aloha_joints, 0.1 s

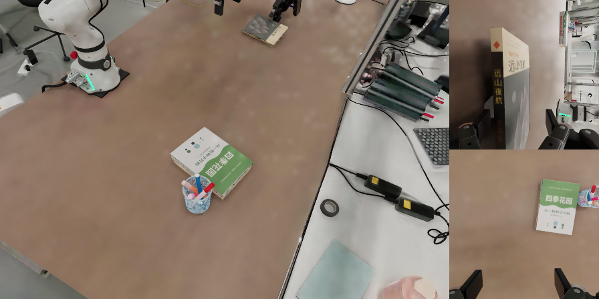R joints 3 4 0 -82 -1 84 8, 561 -502 484, -2 -3 -100, -8 -100 3, 88. L joints -1 36 -2 -123 -77 109 69, 474 278 53, -12 -93 -36, -6 -36 93, 72. Camera 858 -1155 848, -21 54 -81, 89 45 7
[-0.019, 0.633, -0.034, -2.145, -1.344, 1.907, 1.197, 0.82, 0.051, 0.069, -0.007, -1.427, -0.016, 1.475, 0.147, 1.00]

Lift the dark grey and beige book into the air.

[-0.020, 0.620, -0.032, -2.155, -1.345, 1.906, 1.196, 0.82, 0.051, 0.069, -0.007, -1.427, -0.016, 1.475, 0.147, 1.00]
